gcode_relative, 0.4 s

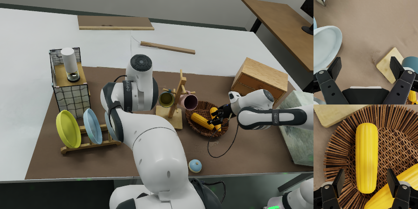R 459 -34 90, 28 38 -88, 81 -59 0, 69. L 453 428 248, 41 -1 -91, 61 -74 28, 88. Camera -212 522 966, 64 -21 -74, -11 -98 18

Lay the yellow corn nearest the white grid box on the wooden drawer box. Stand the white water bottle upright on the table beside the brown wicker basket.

T1 G91 G1 X0.0 Y0.0 Z0.0 A0.0 B0.1 C-0.2 S69.7
T2 G91 G1 X20.0 Y38.7 Z14.6 A2.4 B-0.4 C-0.1 S87.6
